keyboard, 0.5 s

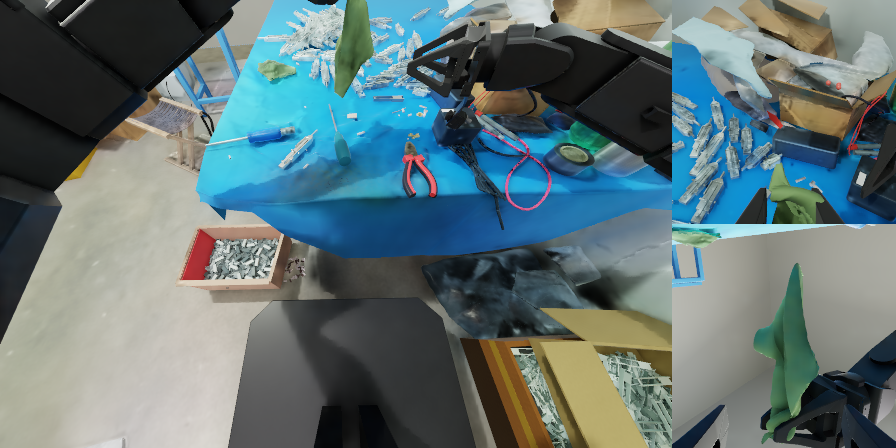R 137 147 394, -92 15 37, -38 -5 -92, 55. L 31 58 450, 86 16 49, 50 -2 -87, 21. Base. Camera 306, -1 88 48, 100 1 0

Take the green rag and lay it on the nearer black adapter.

R> w1 i2 l1 x1 L> d10 r3 s4 i1 e2 l1 x21
